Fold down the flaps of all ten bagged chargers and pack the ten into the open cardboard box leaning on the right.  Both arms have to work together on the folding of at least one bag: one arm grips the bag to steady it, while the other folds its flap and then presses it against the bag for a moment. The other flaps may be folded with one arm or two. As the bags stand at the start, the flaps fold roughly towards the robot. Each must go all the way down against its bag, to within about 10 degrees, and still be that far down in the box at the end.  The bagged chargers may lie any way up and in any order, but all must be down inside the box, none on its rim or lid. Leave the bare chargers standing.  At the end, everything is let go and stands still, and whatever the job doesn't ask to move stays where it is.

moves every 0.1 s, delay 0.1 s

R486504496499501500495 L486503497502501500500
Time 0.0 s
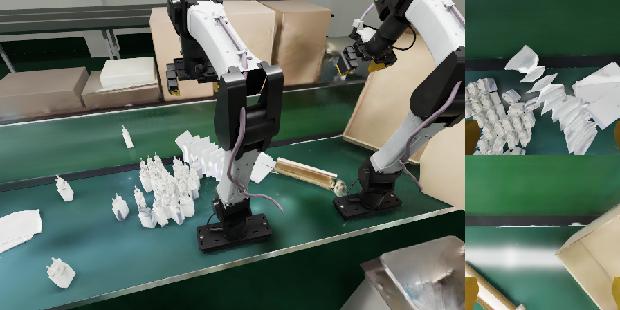C541 R598576438490587549597497525094 L474577409489588546597500523094

R472508493499502501495 L471506495503502501500
R476507493499503501500 L475504496504502501500
R476504491500508502492 L476503497507506501500
R473503489500511503492 L473504497509508501500
R474502489500511504500 L475503496509508501500
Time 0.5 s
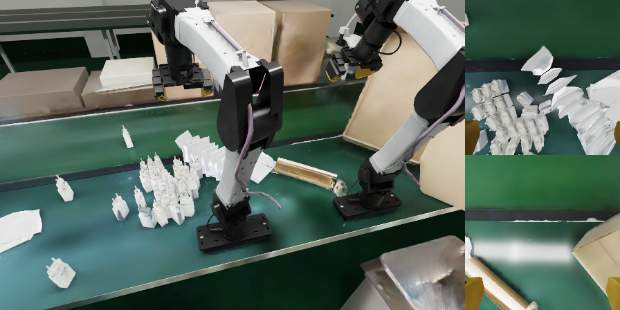C541 R587580436489589544597499526084 L463580406488587548597500525094

R474503490498515505493 L478502497509509501500
R471505489497516505493 L478502497510510501500
R474505490497515505500 L481502498509508501500
R474510490495517504493 L482503499509509501500
R471512489494517504493 L482503500510508501500
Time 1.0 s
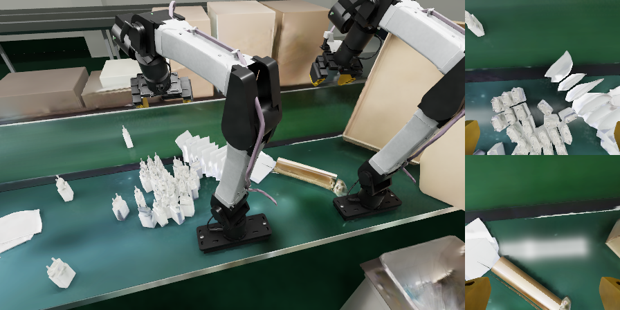C541 R574582431489590542599505516075 L451583403489582556598499521094

R472512490494516504500 L483502500509507501500
R472511489495517504492 L486502500508507500500
R470511488495517504492 L485501499508507501500
R470510488495517505500 L485501499508506501500
R469510487495517505492 L487501500508506501500
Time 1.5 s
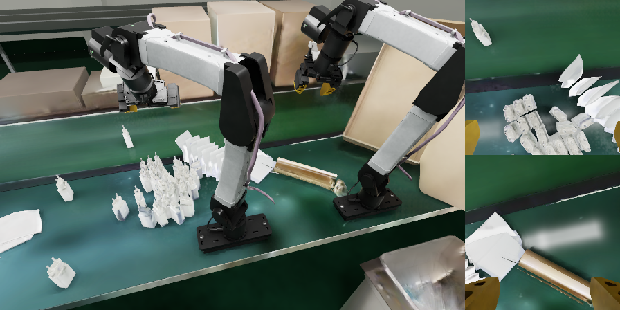C541 R560588425491593535600509501063 L443585400491577563599499516094

R467509486495518506492 L488501500508506501500
R465509485495517506500 L488500500508505501500
R464508485495518506491 L488501499507505501500
R463506485496518507491 L488500500507504501500
R462503486496517508500 L489500500507504501500
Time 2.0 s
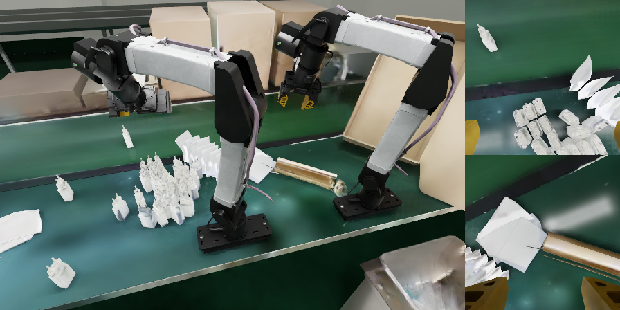C541 R547595418493596526598511484049 L438587399492574567599499513094

R461503485496517509493 L489500499507504500500
R459504483496517510493 L488501499507504500500
R466502485496515509500 L490500500506504501500
R466502483495515509494 L489498499506504501500
R463502482495515510494 L487498498507503502500
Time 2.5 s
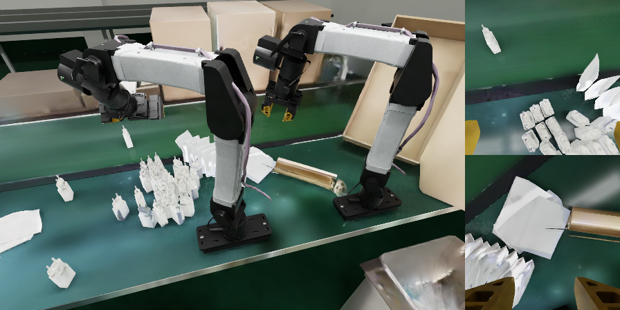C541 R534601411493597521593514467039 L433589397495571570599498510094

R461504479494514510493 L483498497506502502500
R463505479494514508495 L483497497506502502500
R467504480494513508494 L487494500505503503500
R468502481495511508500 L491490502505502503500
R471501482496509507500 L495486504505502504500
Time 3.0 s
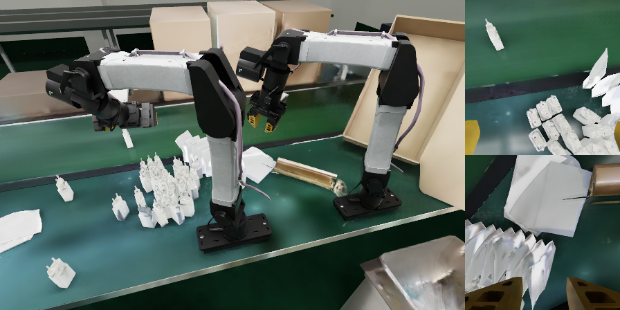C541 R521606403489598516586517453029 L429594395497570571599496509094

R472501483497507506500 L495485503505501504500
R475500485498506505500 L495485503505501504500
R476500486499505505500 L495485503505501504500
R477499487499504505500 L496488503504501503500
R478499487500503504500 L498493502503500502500
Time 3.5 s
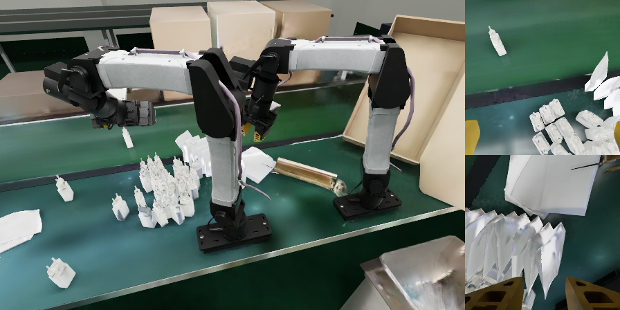C541 R514609396487598514582518446028 L428591395496568573600498508094

R479499488500502503500 L499497501
R479498488500501503500
R484496493501501504500
R485496493501501504500
R486496493501501503500
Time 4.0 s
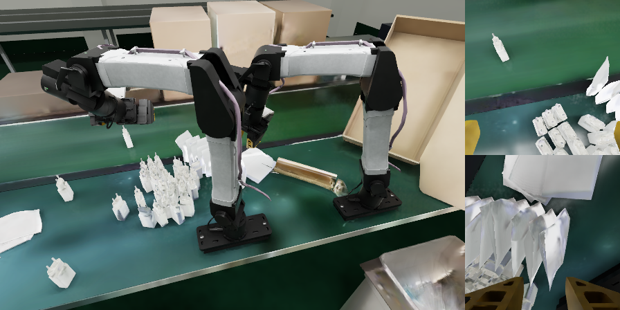C541 R509611392487598513582518445028 L427590396495566575600499507094

R485498493501501503500
R487497495501501503500
R488496496502501503500
R487495495502501503500
R486496495502501503500
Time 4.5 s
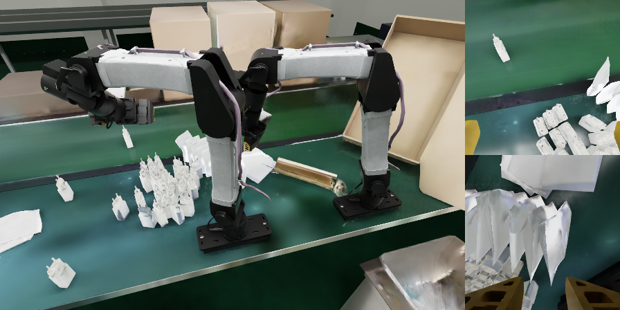C541 R507613389487598512582518445028 L427590396495566575600499507094

R485497495502501503500
R488496497502501503500
R489494499502501503500
R491493501502501503500
R491493501503500503500
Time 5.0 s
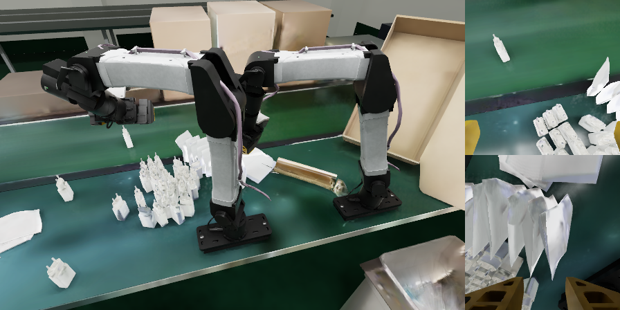C541 R505613388487598512581517445028 L427590396495566575600500508094

R492494501503500503500
R492494501503500503500
R494495501
R496496501
R498498501
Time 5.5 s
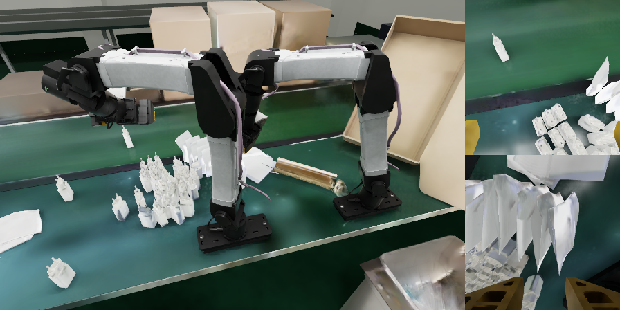C541 R503612388485598514581520445028 L427590396495566575600499508094

hold
hold
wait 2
R503512497
R507524495499499500500
R513534494499499497500
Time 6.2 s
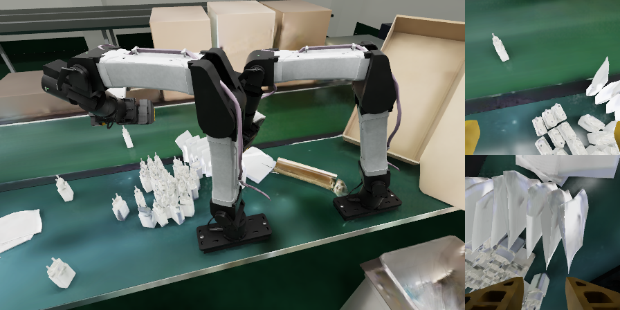C541 R501614388482597515580523445028 L427590396495566575600499508094

R516530495499500497500
R512521496
R512518497
R512514497
R512512497
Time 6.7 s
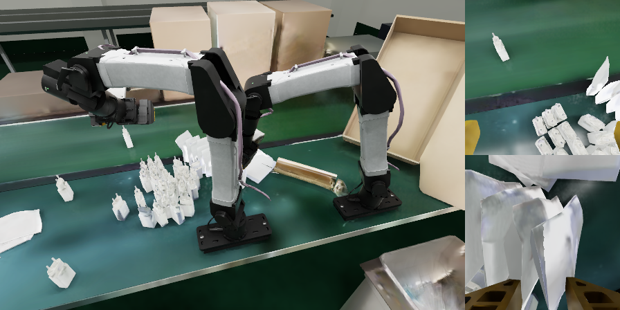C541 R502627387484598515581521445028 L427590396495566575600499508094

R513508497
R515509495498499498500
R512504496
R509500496
R508498497
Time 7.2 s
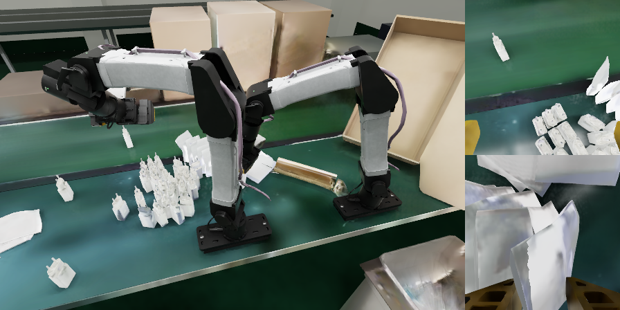C541 R503631387484598515581521445028 L427590396495566575600499508094

R508498496
R508497496
R508497497
R505496498499500500487
R502495499499500500487
R501497500499500500484
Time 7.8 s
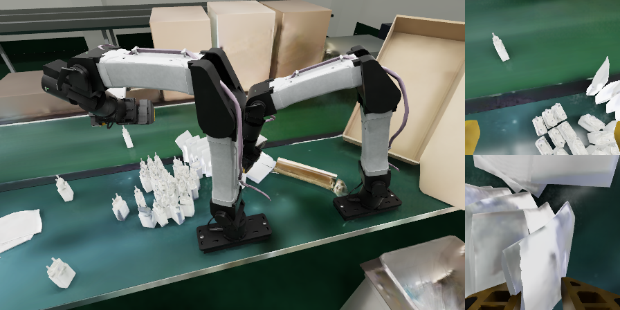C541 R505631386484598515581521445019 L427590396495566575600499508094

R500498500499500500490
R500498500
R500498500
R500498500
R499498501
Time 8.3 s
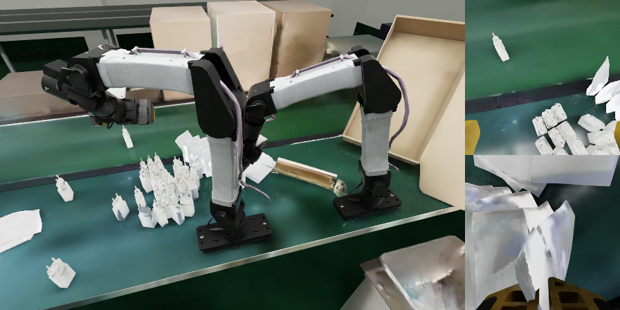C541 R505631386484598514581521445003 L427590396495566575600499508094

R499497501
R499497501
R498495501500500501515
R498494501500500501515
R499486500500500502507
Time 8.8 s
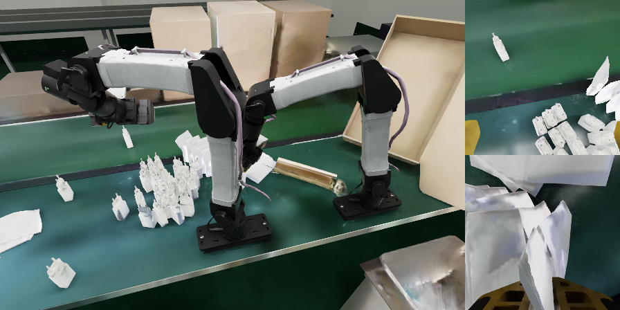C541 R505631386485598514581520445013 L427590396495566575600499508094

R500480499
R497469501503500506500
R492460504507500511500
R489458508510500514492
R487459511512500515492
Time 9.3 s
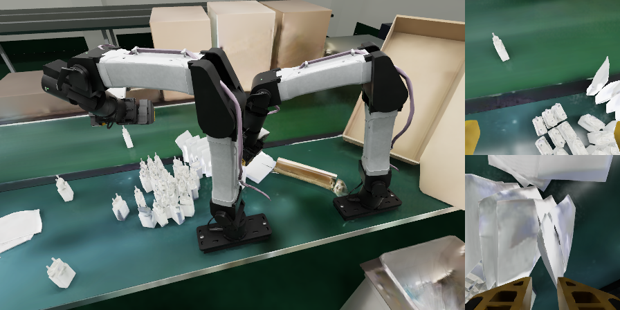C541 R505622386480597515580525446014 L427590396495566575600499508094

R484467511512500513488
R482473510511500511492
R487483507508500506500
R493490505506500503500
R496494503505500502500
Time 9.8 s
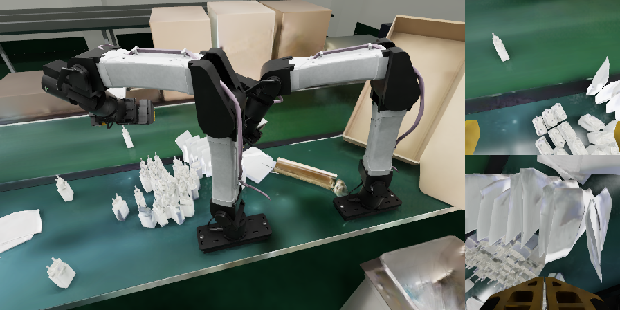C541 R500612389467591524575541448000 L427590396495566575600499508094

R497496502504499501500
R497496502504499501500
R497496502504499501500
R497496502503500501500
R498497501
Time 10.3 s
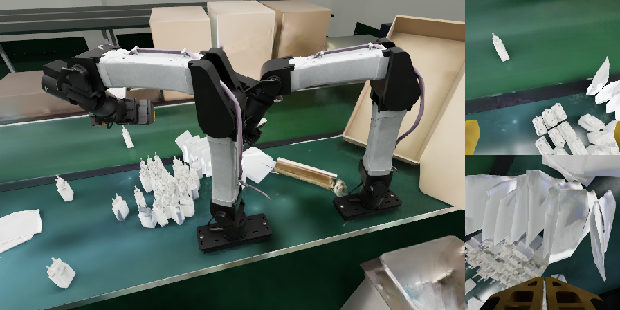C541 R500612389466591526575542449000 L427590396495566575600499508094

R498498501
hold
hold
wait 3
R504512498500498500500
R508522497
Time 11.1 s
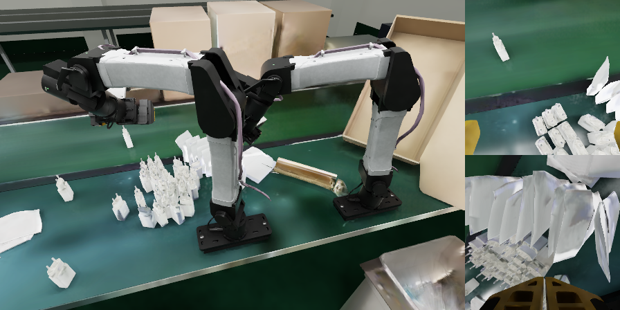C541 R498611390465589527574545450000 L427590396495566575600499508094

R516533495499497497500
R519537494499498495500
R516532494499498496500
R513528494499499496500
R512524495499499497500
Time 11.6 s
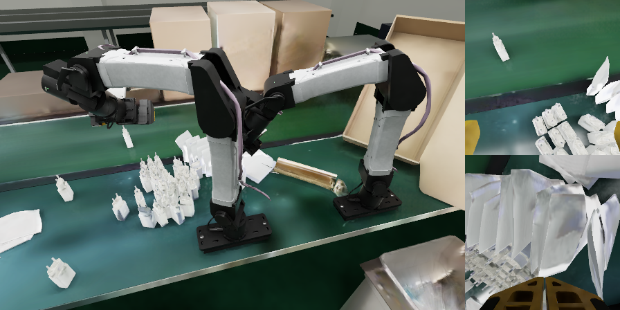C541 R500620389463589527574546452000 L427590396495566575600499508094

R512522496499500497500
R514521495499500496500
R515519495499500497500
R516518494499500497500
R518517494499500497500
